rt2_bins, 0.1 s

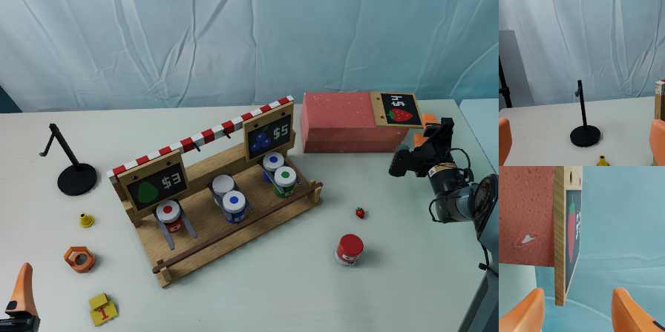R 543 -469 116, 99 -8 -10, 10 -2 100, 50. L 186 308 249, 100 5 2, 5 -99 -13, 100. Camera -13 -46 746, 59 -3 -80, -5 -100 0

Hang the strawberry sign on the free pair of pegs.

0 131 127 128 128 128 128 127 128 128 128 128 128 128 0
